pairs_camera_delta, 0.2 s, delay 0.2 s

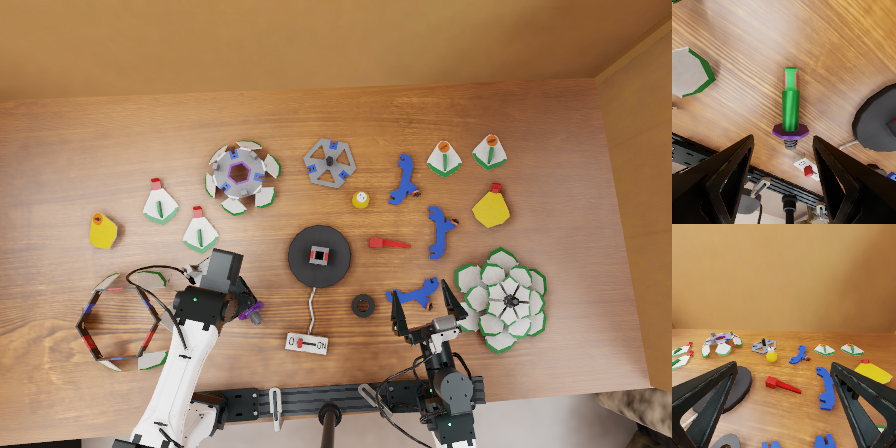R 172 139 921, -22 -96 14, 97 -21 10, 96. L -223 171 994, -3 15 99, 81 -57 11, 61. Camera 1115, 1 -12 -99

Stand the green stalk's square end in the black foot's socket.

L: position x=+6 y=-10 z=+16 rotation rx=+0.9 ry=+1.2 rz=-2.4 grip=-1
